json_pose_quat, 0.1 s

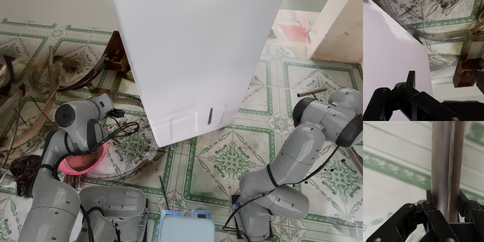R 368 -854 80, 2 -2 -100, 19 -98 2, 38. L 394 339 368, 57 -12 -81, 30 95 7, 89. Camera -147 34 1214, 48 -1 -88, -4 -100 -1
{"right": {"position": [0.368, -0.854, 0.080], "rotation": [0.009, 0.995, 0.097, 0.009], "gripper": 0.038}, "left": {"position": [0.394, 0.339, 0.368], "rotation": [0.307, 0.155, 0.939, -0.013], "gripper": 0.089}}

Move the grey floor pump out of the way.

{"right": {"position": [0.400, -0.854, 0.080], "rotation": [-0.003, 0.988, 0.156, 0.001], "gripper": 0.000}, "left": {"position": [0.416, 0.330, 0.362], "rotation": [0.343, 0.233, 0.910, -0.010]}}
